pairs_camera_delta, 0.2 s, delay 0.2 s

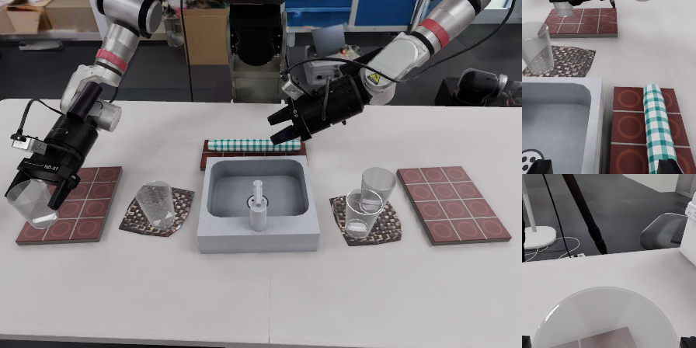R -458 52 698, -23 84 -50, -97 -17 17, 87. L 33 -100 783, -89 37 25, -7 -68 73, 63. Camera 600, 0 -72 -69

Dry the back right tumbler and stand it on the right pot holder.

R: position x=+0 y=+0 z=+0 rotation rx=+0.0 ry=-0.1 rz=+0.0 grip=+1 | L: position x=-24 y=-19 z=+68 rotation rx=+1.0 ry=+5.2 rz=+0.1 grip=-1
